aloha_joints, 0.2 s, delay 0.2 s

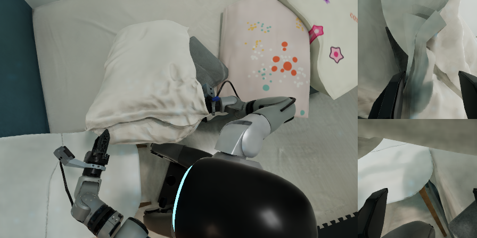R joints 45 -52 6 1 71 -48 45, 146 -259 648, 93 35 -11, 31 -91 -27, 78. L joints -71 14 -18 56 -57 47 -47, 367 -81 722, 18 -98 -13, -56 -21 80, 48. Camera 105 -31 1261, 8 -29 -95, -96 -27 0
[-1.247, 0.239, -0.314, 0.977, -1.003, 0.814, -0.817, 0.62, 0.780, -0.912, 0.102, 0.022, 1.231, -0.833, 0.784, 1.00]

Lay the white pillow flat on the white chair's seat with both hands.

[-1.247, 0.239, -0.314, 0.977, -1.003, 0.814, -0.817, 0.19, 0.836, -0.958, 0.069, -0.018, 1.341, -0.775, 0.834, 1.00]
